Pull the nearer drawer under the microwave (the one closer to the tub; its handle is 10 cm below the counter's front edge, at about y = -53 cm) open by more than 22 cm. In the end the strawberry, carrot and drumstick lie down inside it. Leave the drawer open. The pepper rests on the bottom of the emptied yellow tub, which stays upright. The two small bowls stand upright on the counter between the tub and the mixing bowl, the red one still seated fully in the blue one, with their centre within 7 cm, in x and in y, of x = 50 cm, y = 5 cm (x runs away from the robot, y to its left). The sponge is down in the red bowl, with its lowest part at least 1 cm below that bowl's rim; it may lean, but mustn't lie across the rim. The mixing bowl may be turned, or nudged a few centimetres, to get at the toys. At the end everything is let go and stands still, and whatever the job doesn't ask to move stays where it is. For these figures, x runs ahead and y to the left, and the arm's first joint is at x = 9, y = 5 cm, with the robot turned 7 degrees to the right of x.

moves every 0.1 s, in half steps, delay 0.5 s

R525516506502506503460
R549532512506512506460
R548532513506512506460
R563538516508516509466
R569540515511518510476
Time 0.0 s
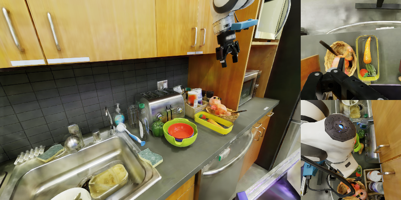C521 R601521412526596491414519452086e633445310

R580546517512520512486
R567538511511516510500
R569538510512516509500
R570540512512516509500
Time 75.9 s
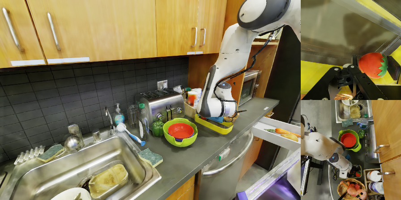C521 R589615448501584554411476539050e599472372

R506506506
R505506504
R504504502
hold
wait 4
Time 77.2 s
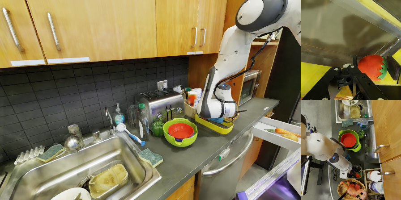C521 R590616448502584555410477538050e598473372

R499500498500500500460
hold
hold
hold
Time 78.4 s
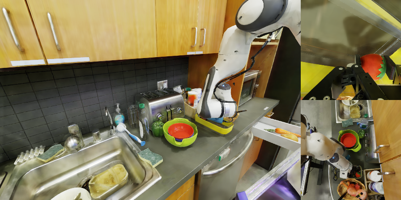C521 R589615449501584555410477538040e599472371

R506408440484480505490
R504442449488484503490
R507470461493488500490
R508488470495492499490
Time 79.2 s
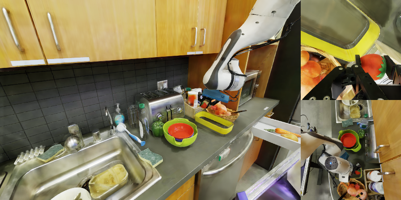C521 R586589443486591540410472533040e616451348

R504490484497494499490
R502490485497494499490
R502490485497494499490
R515482479493494500490
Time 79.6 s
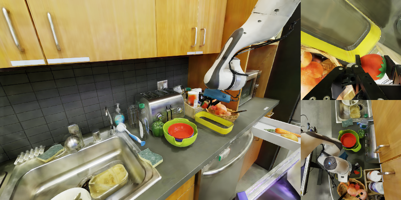C521 R586589442486591539409473532040e617451347

R526474473491494501490
R547458465487494501490
R566442458485494502490
R584446454482496501490
R598456453479496501490
R602470453479496501490
R580480459484496500490
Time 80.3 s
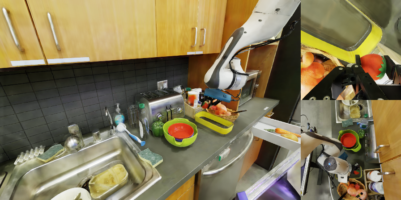C521 R587589441486592538409473533040e618450346

R577486461484496500490
R577490461484496500490
R588490459482498501490
R573488466485496502490
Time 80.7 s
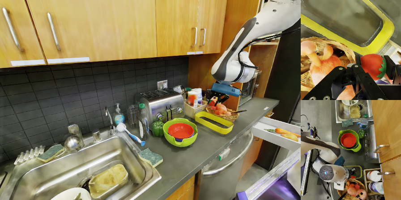C521 R599584439486594530410475536040e623447339

R574486468485498502490
R575484469485498502490
R584484469483498503490
R569482475488496503490
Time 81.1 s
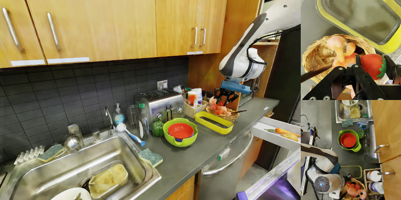C521 R611584436487596524411478540040e627446336

R571484479488496503490
R574486479488498503490
R583488479486498504490
R569490482489498504490
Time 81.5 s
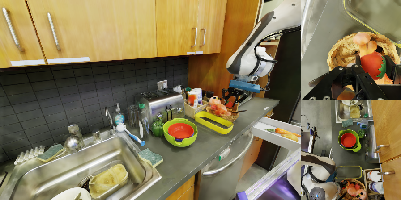C521 R623585432488598517412482544040e630446334

R573494486490496503490
R576500487489496502490
R586506488487498501490
R569506491489496502490
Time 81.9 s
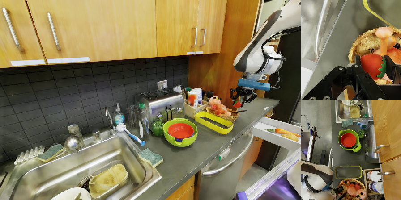C521 R635585430488599512414484548040e632446334

R574510495489496502490
R575514497491496501490
R585518498488496500490
R571514497491496501490
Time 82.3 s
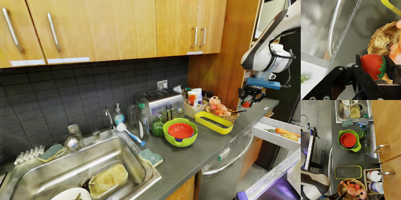C521 R647585428488599509415486551040e634446334

R573518501491494501490
R575522504493494500490
R581526507493494500490
R565522508493494500490
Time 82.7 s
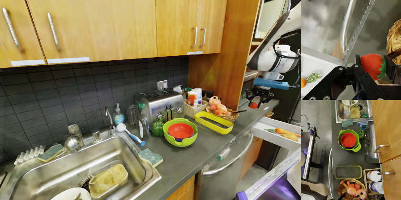C521 R659587427490599506416488553040e635447338

R565528512493494500490
R566534517496494500490
R575540520497494499490
R561534520498494501490
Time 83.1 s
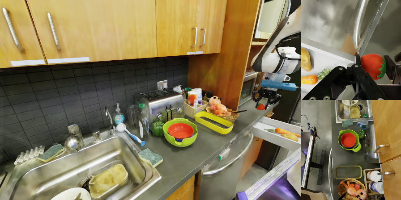C521 R670590427492600503417492555040e637449344

R563540523500494500490
R566544528502494499490
R572550531503494498490
R559542528503494498490
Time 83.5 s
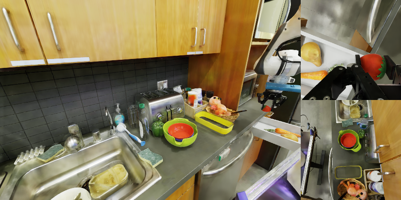C521 R681594428495600500416496555040e639452352

R551554528502494499490
R545566529503494501490
R546578531503494501490
R533562527504494502490
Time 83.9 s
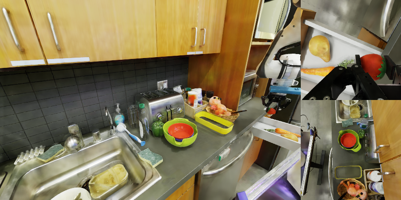C521 R692600429498600499416499554040e641457359

R522572524504494502490
R511580522505494504490
R506586522506496506490
R502596520506496506490
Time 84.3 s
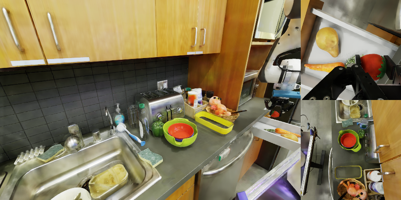C521 R700607431501600498416502554040e644462367

R501600518506496506490
R499596517506496506490
R497572518506496506490
R495560519506496506490
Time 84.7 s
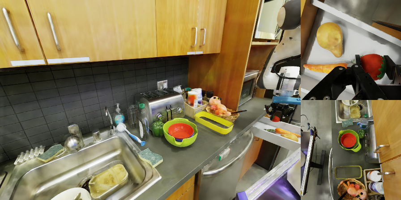C521 R705618432503600497415504553040e647470375

R496550521506498506490
R493544520507498508490
R494540517507498508490
R493534516506498506490
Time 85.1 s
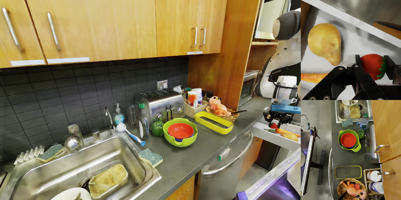C521 R705631432503600497415504552040e651478381

R495528515506498506490
R493524516506498506490
R491522517506498506490
R491522517507498508490
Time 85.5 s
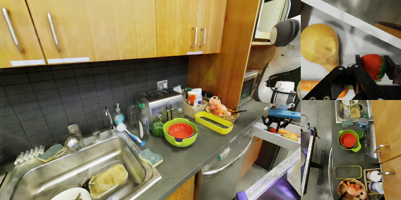C521 R706639432503600497415504552040e653484384

R492522514507498508490
R492516514507498508490
R494510513506498506490
R492506514508498505490
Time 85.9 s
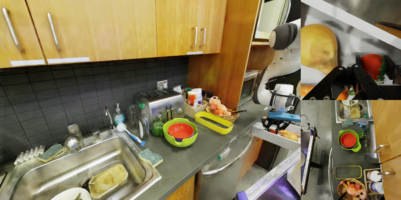C521 R706643432503600497415504552040e654487386

R490502515508498505490
R489502513506498506490
R490502511506498506490
R490502511506498506490
